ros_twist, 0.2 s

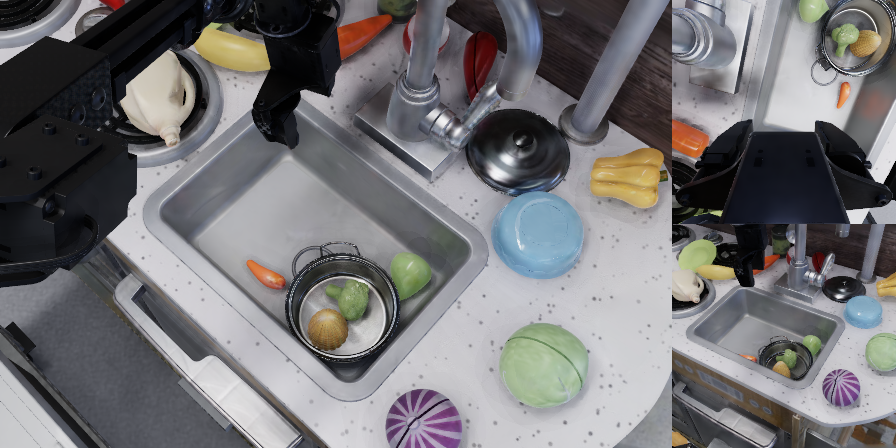R 369 141 80, 1 -12 -99, -96 -28 2, 50. Camera 138 -114 550, 33 31 -89, 68 -73 0

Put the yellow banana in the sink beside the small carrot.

twist: {linear: {x: 0.036, y: 0.142, z: -0.001}, angular: {x: 0.15, y: 0.03, z: 0.16}}
gripper: {position: 0.050}
